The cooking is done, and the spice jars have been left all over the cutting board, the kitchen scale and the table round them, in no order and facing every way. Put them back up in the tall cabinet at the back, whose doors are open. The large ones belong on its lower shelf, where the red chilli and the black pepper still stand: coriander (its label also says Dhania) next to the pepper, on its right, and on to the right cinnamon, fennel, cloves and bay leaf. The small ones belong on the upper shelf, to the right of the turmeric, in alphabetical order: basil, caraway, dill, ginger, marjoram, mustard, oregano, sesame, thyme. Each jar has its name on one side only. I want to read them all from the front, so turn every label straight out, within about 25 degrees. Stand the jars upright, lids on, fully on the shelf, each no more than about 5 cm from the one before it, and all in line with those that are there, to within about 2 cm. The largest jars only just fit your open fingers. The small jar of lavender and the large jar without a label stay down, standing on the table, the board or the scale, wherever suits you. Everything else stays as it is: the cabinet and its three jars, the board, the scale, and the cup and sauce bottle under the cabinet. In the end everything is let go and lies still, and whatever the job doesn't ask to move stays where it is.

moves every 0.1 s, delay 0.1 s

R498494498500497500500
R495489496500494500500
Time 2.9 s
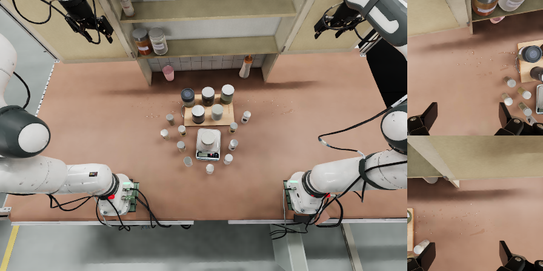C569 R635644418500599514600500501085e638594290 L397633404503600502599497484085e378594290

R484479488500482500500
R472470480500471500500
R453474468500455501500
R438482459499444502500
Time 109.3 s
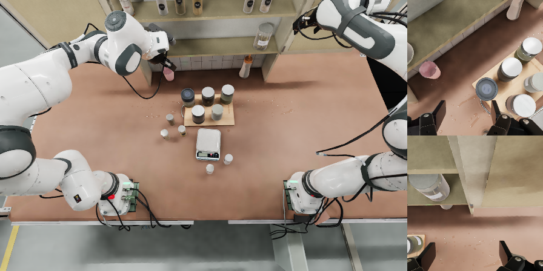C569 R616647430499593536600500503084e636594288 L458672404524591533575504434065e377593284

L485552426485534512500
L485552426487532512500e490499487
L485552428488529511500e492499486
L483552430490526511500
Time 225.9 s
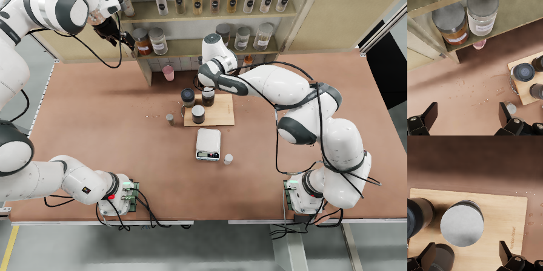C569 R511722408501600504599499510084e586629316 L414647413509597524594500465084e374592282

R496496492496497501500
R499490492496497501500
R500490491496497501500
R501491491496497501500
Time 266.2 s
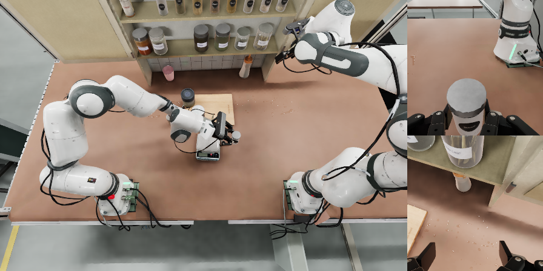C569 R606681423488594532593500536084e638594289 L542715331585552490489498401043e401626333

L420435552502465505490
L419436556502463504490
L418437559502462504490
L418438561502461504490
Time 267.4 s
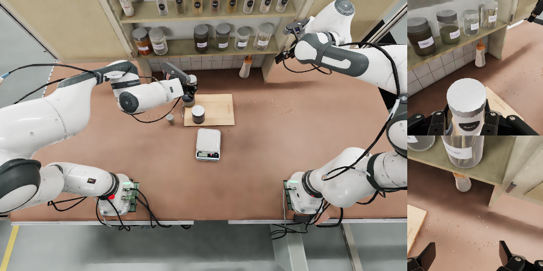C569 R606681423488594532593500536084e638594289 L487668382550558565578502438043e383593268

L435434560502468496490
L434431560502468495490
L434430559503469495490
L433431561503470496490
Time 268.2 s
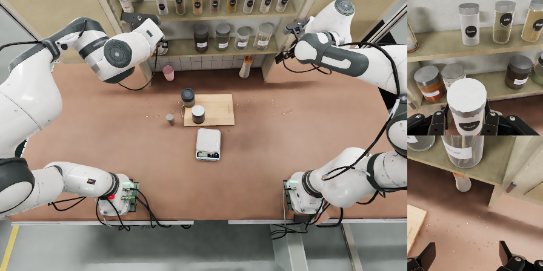C569 R606681423488594532593500536084e638594289 L448637417506557582600503491043e380592267

L458461553502495497490
L468470542502497498490
L483478526502499498490
L492482514
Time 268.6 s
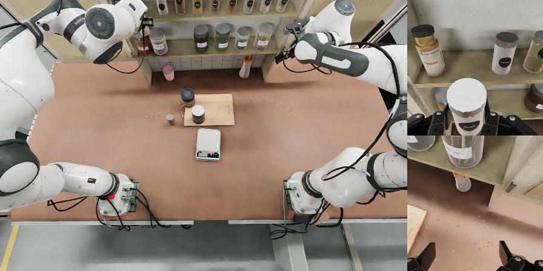C569 R606681423488594532593500536084e638594289 L436629432501557582600502497043e380592274

L496483507
L496484505502499498490
L495484504502499498490
L495484504502499498490
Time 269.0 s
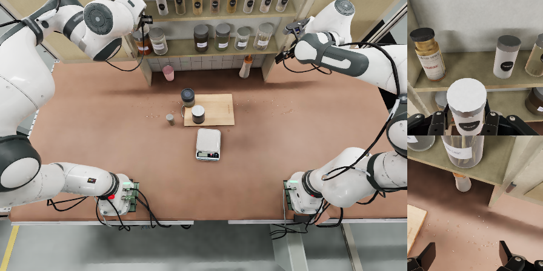C569 R606681423488594532593500536084e638594289 L436628433502557582600501497043e380592276

L495487504
L497491502
L499496500
hold
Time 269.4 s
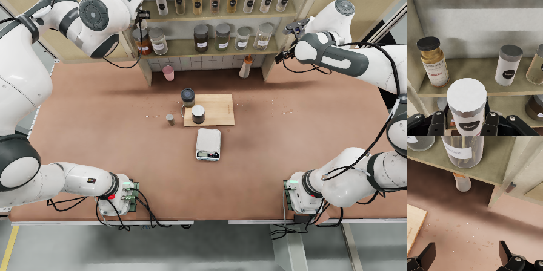C569 R606681423488594532593500536084e638594289 L434624435502556583600500498043e380592276

L501501499
hold
hold
hold
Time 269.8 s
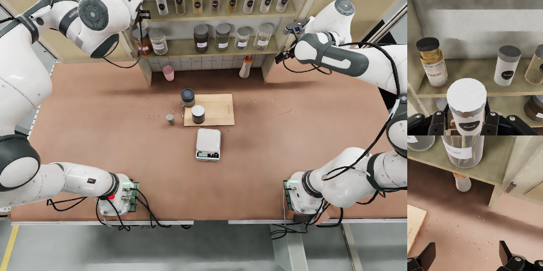C569 R606681423488594532593500536084e638594289 L435624434502556583600500497043e380592276

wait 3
R493498499 L501501510
R487496499500499500500 L502500521
R469492497500495500500 L503500538
R453489495500491500500 L503500554
R432490494500484500500 L503501564
R418492494500478500500 L502501570
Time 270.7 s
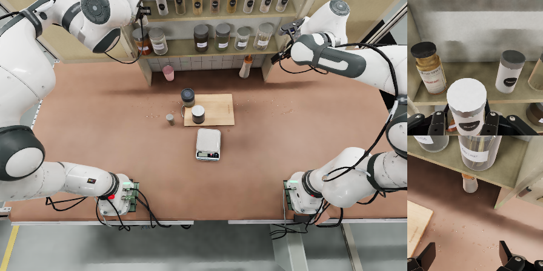C569 R600680422487594532592500540084e638594289 L435625440502556583600500498043e381593281

R411500495499474500500 L502502564
R409509498499471499500 L501502556
R410519502499470498500 L501503539
R410526504500468498500 L499503526
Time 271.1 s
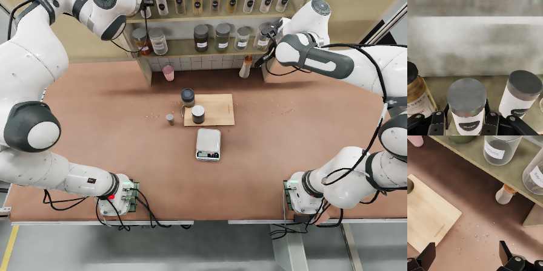C569 R572679416476593526576501565084e631595290 L436628458503557582600499497043e383596298

R411532506503467502500 L498502513
R411535506506467506500 L496502504
R414537506509468514500 L495500502
R418539507511469521500 L495500501
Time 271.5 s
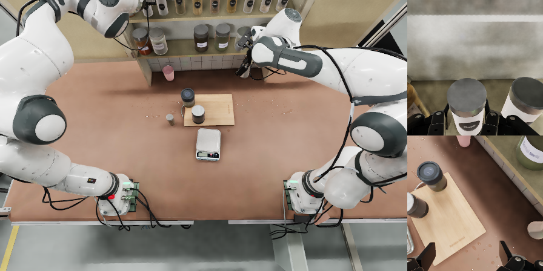C569 R545687413463591518548502588084e619599297 L436629462503557582600499497043e384598302

R426540507511471526500 L495500501
R432541509510474529500 L495500501
R434543509508476532500e480536553 L495500501
R433545510506477535500e481545563 L495500501
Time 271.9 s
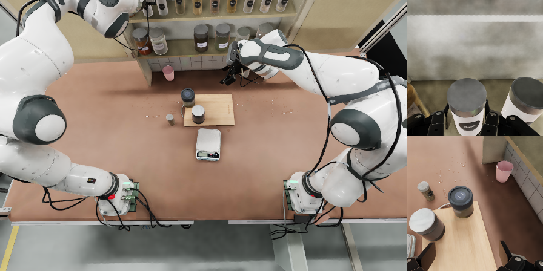C569 R522698411435575511518501598084e611604305 L436629462503557582600499497043e384598302

R433551509502479537500 L496500501
R433556511500481539500 L498500501
R441560514499488531500
R447562515499494524500
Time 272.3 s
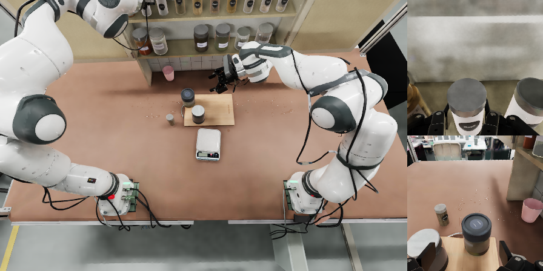C569 R505711408411546495494500600084e607616320 L435629463502556583600501498043e384598303

R460551514499499514500 L502500499
R470537511499500508500 L501500498
R481519510499501505500
R489506510500501504500
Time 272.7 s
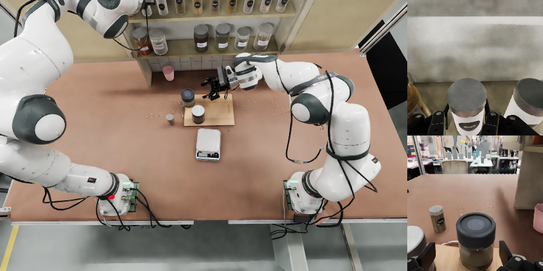C569 R495727409406534490490500599084e603631332 L435629463502556583600500498043e384598303

R494502509500501503500
R496504508499501503500
R497506506
R497508505
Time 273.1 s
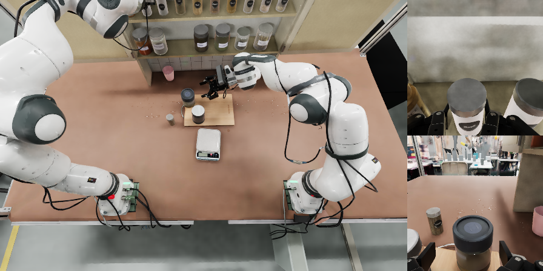C569 R493726410406532491490500599084e602633333 L435629463502556583600500497043e384598303

R498508505
R498507505
R498504504
R499501502
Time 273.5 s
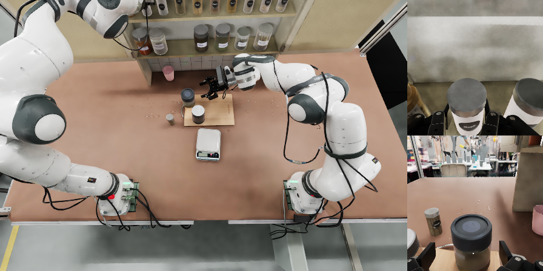C569 R493728411405531491491501600084e602635334 L435629463502556583600500497043e384598302

hold
R500498499
R500498499
R501499498
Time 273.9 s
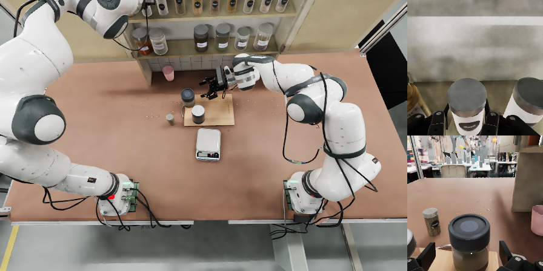C569 R492728412405530491491501600084e602636334 L435629462502556583600500497043e384598302

R501499498
R501499498
R501499498
R501499498
R501499498
R501507499 L499500499500500500522
R500514499 L499501497500500500522
R493532501 L497501493500500500522
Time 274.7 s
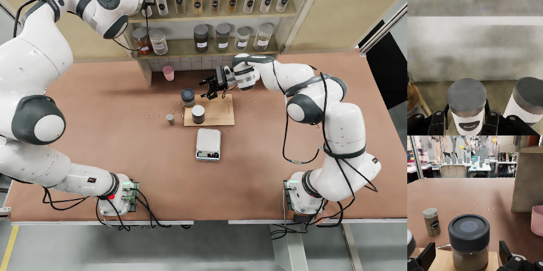C569 R492728412405530491491501600084e602636335 L435629462502556583600500497046e384598302

R485549502 L497500490500500500515
R472556503 L497498483
R461557504 L498496478
R454544505 L499494461
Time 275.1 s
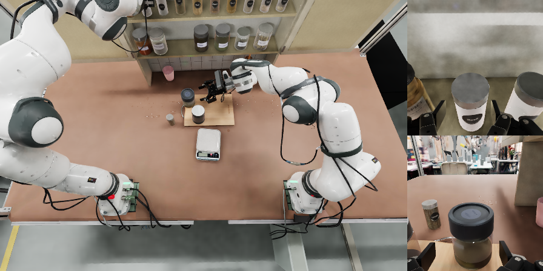C569 R490738411405530490490501599084e599642336 L434630459502556583600500498065e383597299

R452531505 L499492447
R456517506 L494498441495503500500
R462509507 L487503441488505500500
R471505507 L471519445478510502520
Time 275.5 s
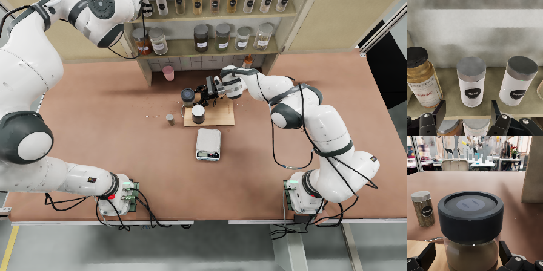C569 R478747409405530489488500599084e593654337 L434628447503557582600500497065e382594288

R478503505499503499500 L458531449470514503520
R486504504499503499500 L454536455468516504519
R491504502498503499500 L458536460468517504507
R494504503498503499500 L476525472475514503500
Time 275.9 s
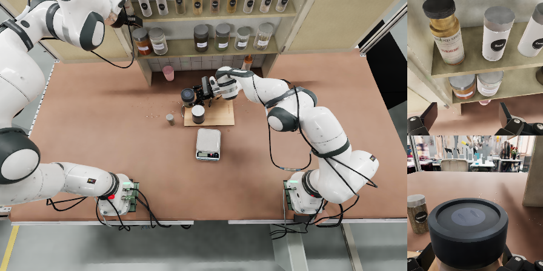C569 R472746409405530490489499599084e591657336 L419637431507579561599501487085e378592278

R496505503498502499500 L493514483482512501500
R496505503 L507503495490509500500
R496505503 L513498502494507499500
R496505503 L515496507497506498500
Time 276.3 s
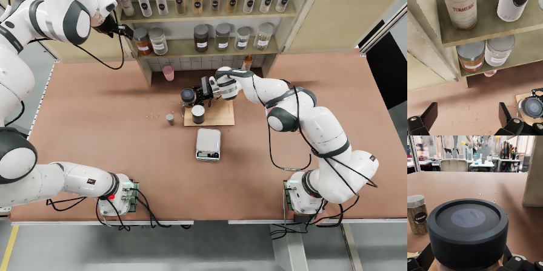C569 R472746409405530490489499599084e590657336 L411643424507589545598502480084e377592277

R496505503 L514496509498505497500
R496505503 L513496510498505497500
R497504502 L512497510498504498500
R498503502 L510496510499504498500
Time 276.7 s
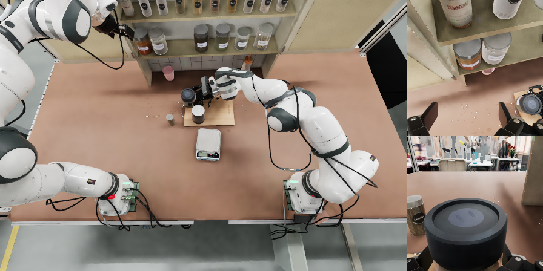C569 R471747409405531491491500600084e590658336 L412643423509589544597501478084e377592278

R499502501 L508495509
L505495506
L501496502
L499497499
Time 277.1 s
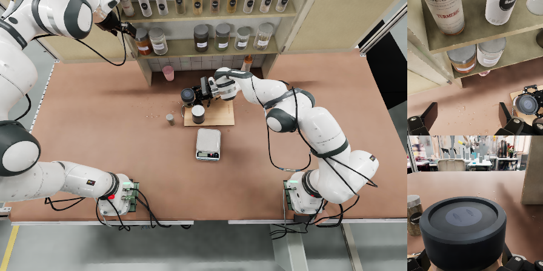C569 R470748410405531491491501600084e590659336 L415643426512590543597500475084e377592281

L498498497
L498500497
L499500496
L499500496
L499500496
L499500496
L499500496
L499500496
L499501496
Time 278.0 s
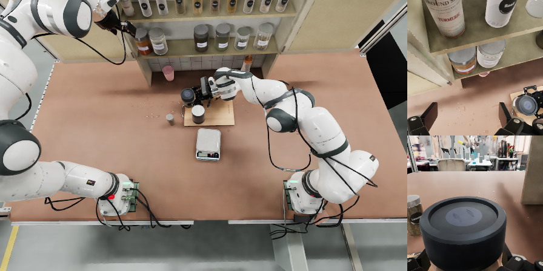C569 R470748410405531491491500600084e590659336 L415642427512590543597500475084e377592281

L499501497
L499502497
L500502499
L500501500
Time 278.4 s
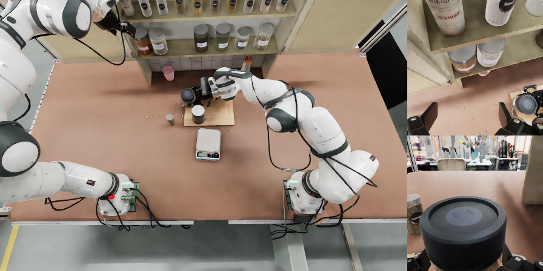C569 R470748410405531491491500600084e590659336 L415642426512590543597500475084e377592281

hold
hold
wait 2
R501500500500500500475
R501500500500500500475
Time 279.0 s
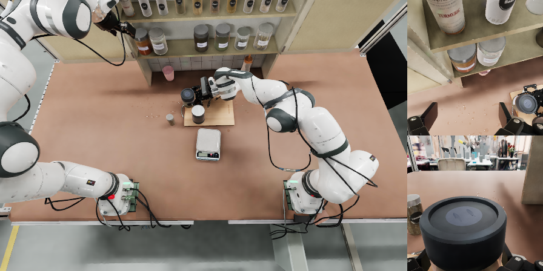C569 R471748410405531491491500600084e590659336 L415642425512590543597500475084e377592280

R501500500500500500475
R501499499500500500478
R503491498500500500478
R505482496500500500478
R507463495
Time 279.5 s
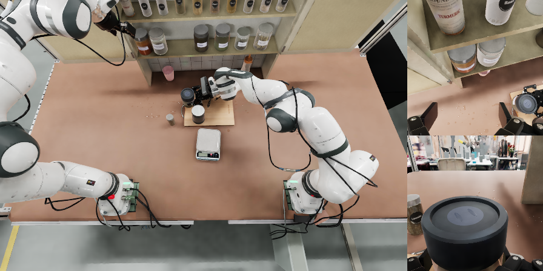C569 R471748410405531491491500600081e590658336 L415642425512590543597500475084e377592280

R508443492
R508421490
R509408488
R517405477
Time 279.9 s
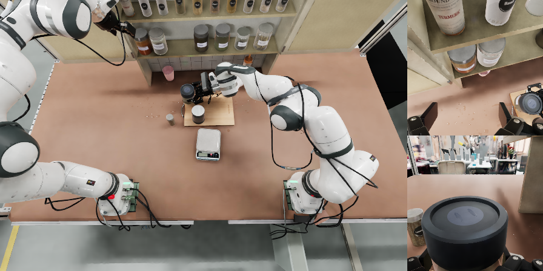C569 R471735410405531492491500600081e592649334 L415642426512589543597500475084e377592280

R526409468
R542426451
R555441438
R565463426499493500490
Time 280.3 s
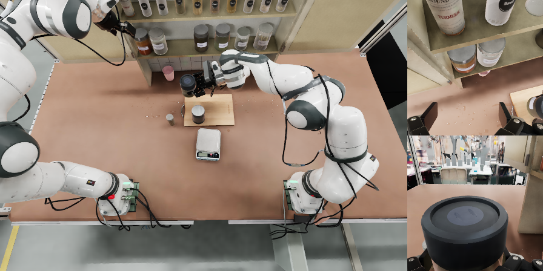C569 R476710404405531491491500600081e598629326 L415642426512589543597500475084e377592280

R571478419499485501490
R572494416500475503490
R572505420500469503490
R568514426500465504490
